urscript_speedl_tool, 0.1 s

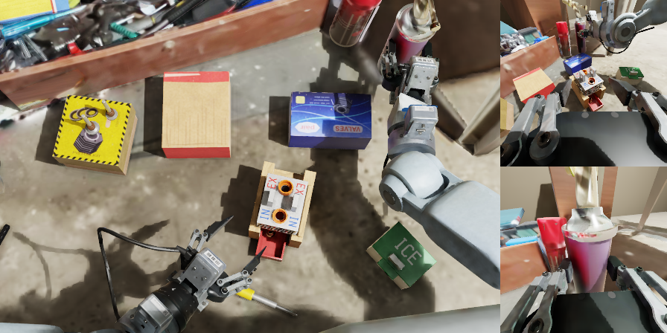R 284 1021 515, 10 22 97, 99 -1 -10, 52. L -6 973 149, 61 42 67, 74 0 -67, 70. Camera 1177, 0 97 26, 100 0 0

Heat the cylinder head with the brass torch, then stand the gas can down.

speedl(in_tool([-0.058, -0.003, 0.024, -0.03, 0.05, 0.03]), a=5) # right
rq_move(227) # right
speedl(in_tool([0.000, 0.000, 0.000, 0.00, 0.00, 0.00]), a=5) # left
rq_move(79) # left
